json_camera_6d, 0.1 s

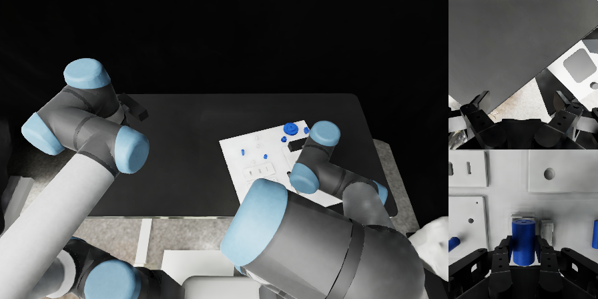R 273 111 965, 2 54 84, 96 -25 14, 31. L -275 15 773, -1 57 82, 75 54 -38, 85. Camera 942, -1 -54 -84
{"right": {"position": [0.273, 0.111, 0.965], "rotation": [-0.283, -0.805, 0.521, 0.959, -0.247, 0.140], "gripper": 0.031}, "left": {"position": [-0.275, 0.015, 0.773], "rotation": [0.661, -0.612, 0.434, 0.750, 0.544, -0.376], "gripper": 0.085}}

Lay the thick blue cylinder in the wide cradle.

{"right": {"position": [0.272, 0.114, 0.968], "rotation": [-0.283, -0.804, 0.523, 0.959, -0.246, 0.142], "gripper": 0.000}, "left": {"position": [-0.275, 0.015, 0.773], "rotation": [0.661, -0.612, 0.434, 0.750, 0.544, -0.376], "gripper": 0.085}}
